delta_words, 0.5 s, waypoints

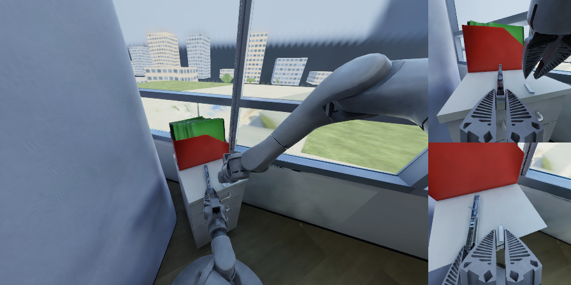R 62 579 498, -7 84 54, 99 0 13, 22. L -20 624 447, -18 20 96, 98 0 18, 26. Base. Camera 638, 0 54 84, 100 -1 0

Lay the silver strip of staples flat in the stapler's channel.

R right 6 down 1 near 1 tipaway 0 open 1 L right 0 tipnear 1 close 11
